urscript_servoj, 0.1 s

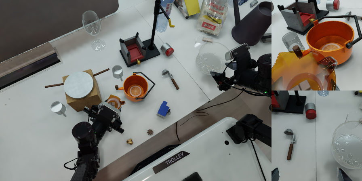R joints 4 35 45 -45 3 0, 235 -296 209, 77 3 -64, 4 -100 0, 63. L joints -19 87 28 39 33 29, 339 105 100, 57 -76 -32, -82 -51 -26, 55. Camera 117 126 771, 32 -18 -93, -48 -87 1
servoj([0.0774, 0.6061, 0.7803, -0.7938, 0.0518, 0.0061]) # right
rq_move(68) # right
servoj([-0.3301, 1.5173, 0.4844, 0.6787, 0.5722, 0.4980]) # left
rq_move(92) # left

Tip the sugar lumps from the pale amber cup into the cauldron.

rq_move(71) # right
servoj([-0.5092, 1.5595, 0.6988, 0.5063, 0.4218, 0.7181]) # left
rq_move(130) # left
